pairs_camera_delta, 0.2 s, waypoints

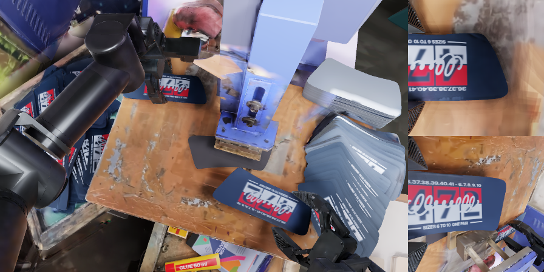R 175 160 739, -51 -45 73, 42 -87 -24, 89. L -104 -133 918, 15 33 93, -13 94 -32, 83. Camera 841, 0 -32 -95

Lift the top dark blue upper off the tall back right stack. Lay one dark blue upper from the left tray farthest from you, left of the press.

R: position x=-62 y=-27 z=+18 rotation rx=-3.5 ry=-4.1 rz=-1.8 grip=-3 | L: position x=+18 y=-6 z=+12 rotation rx=+1.4 ry=+0.5 rz=+6.6 grip=-2
